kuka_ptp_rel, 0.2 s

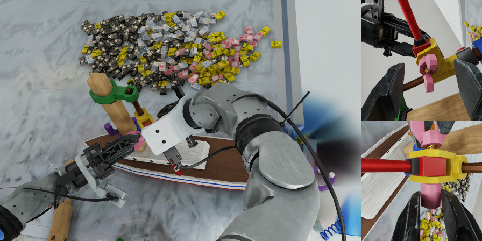R joints -62 -28 56 46 -19 -35 30, 363 5 166, 28 70 -65, 55 44 71, 19. L joints -21 35 -29 22 97 -17 39, 325 55 162, 62 -79 -2, 40 33 -86, 48. Camera 0 -198 717, 53 25 -81, 14 -97 -21

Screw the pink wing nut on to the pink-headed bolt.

R: GRIP(0.0)
L: PTP_REL {A1 -0.13, A2 0.07, A3 0.18, A4 0.47, A5 -1.39, A6 -1.47, A7 -0.18}
L: GRIP(49.0)
